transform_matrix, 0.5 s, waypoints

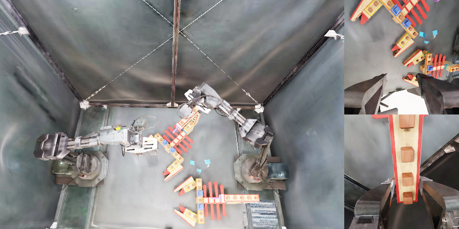R 278 -124 260, 1 -1 -100, 72 70 0, 31. L 17 104 325, 0 -33 -94, 2 -94 33, 46. Camera -220 17 1235, 43 -1 -90, 2 -100 2
right matrix: -0.697 0.717 0.010 0.278 0.717 0.697 -0.012 -0.124 -0.015 -0.001 -1.000 0.260; gripper: 0.031
left matrix: 1.000 0.019 0.004 0.017 0.019 -0.943 -0.332 0.104 -0.002 0.332 -0.943 0.325; gripper: 0.046

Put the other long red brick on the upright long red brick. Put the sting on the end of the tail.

right matrix: -0.691 0.723 0.001 0.274 0.723 0.691 -0.021 -0.127 -0.016 -0.014 -1.000 0.260; gripper: 0.000
left matrix: 1.000 0.020 0.004 0.017 0.020 -0.943 -0.332 0.104 -0.003 0.332 -0.943 0.325; gripper: 0.048
